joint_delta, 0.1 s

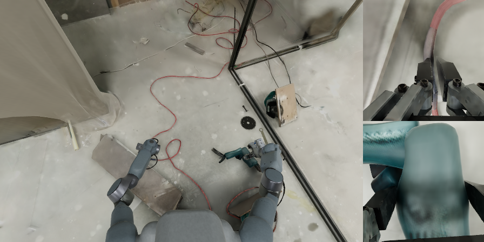R joints -14 58 -52 8 49 -17 -50, 517 -475 32, 19 23 -95, 41 -90 -14, 75. L joints 25 -74 21 -40 -125 -7 -64, 528 247 16, 5 16 -99, 96 -28 0, 8. Camera 78 17 1524, 45 -1 -90, -3 -100 0

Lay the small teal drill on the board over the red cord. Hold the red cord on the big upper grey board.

R501446506602506458529459 L500515497465499493475492
